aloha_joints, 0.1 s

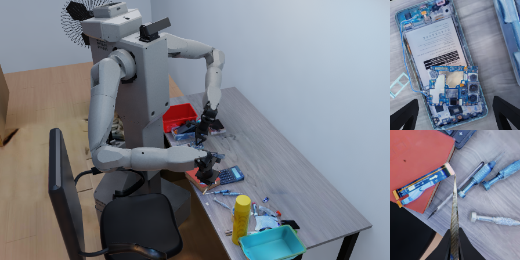R joints -34 -42 48 92 17 -30 77, 566 -150 97, 0 31 -95, 100 6 2, 8. L joints 36 64 -80 -121 -20 -3 67, 262 178 42, -30 -23 -93, -57 82 -2, 77. Camera 1248 -1262 1309, -47 68 -56, 82 57 0
[0.626, 1.126, -1.398, -2.105, -0.342, -0.047, 1.176, 0.86, -0.596, -0.727, 0.842, 1.606, 0.303, -0.527, 1.342, 0.09]

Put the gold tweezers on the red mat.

[0.626, 1.126, -1.398, -2.105, -0.342, -0.047, 1.176, 0.85, -0.648, -0.713, 0.930, 1.648, 0.344, -0.353, 1.414, 0.00]
